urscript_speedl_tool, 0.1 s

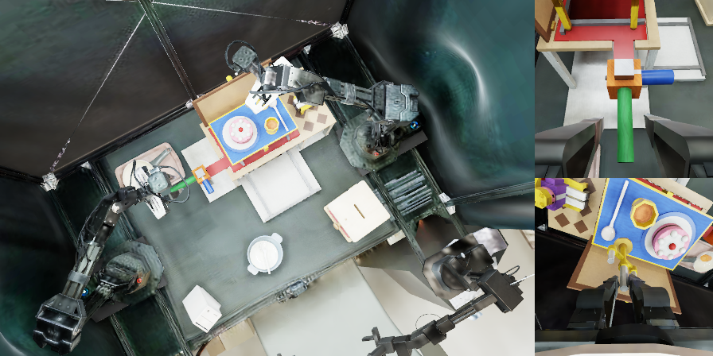R -11 1065 379, -25 95 20, -62 0 -78, 11. L -266 1214 149, 61 71 35, 49 1 -87, 35. Camera 1459, 0 99 14, 100 0 0

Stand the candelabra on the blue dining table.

speedl(in_tool([0.016, 0.021, 0.073, 0.00, 0.00, 0.00]), a=5) # right
rq_move(255) # right
speedl(in_tool([0.000, 0.000, 0.000, 0.00, 0.00, 0.00]), a=5) # left
rq_move(106) # left
